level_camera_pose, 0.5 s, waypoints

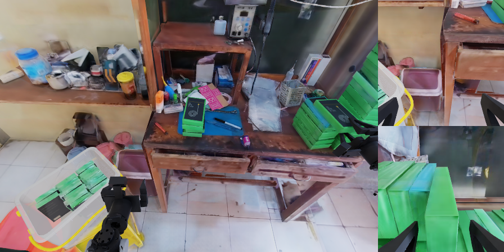R 549 462 437, -14 0 99, 1 -100 0, 57. L -193 603 293, -1 34 94, 100 0 1, 89. Base. Camera 629, 1 73 68, 100 -1 0
R637615359486500599501400500057 L452651323499534594600500501089 B500500500

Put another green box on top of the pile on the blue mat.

R638615360486500599501400500038
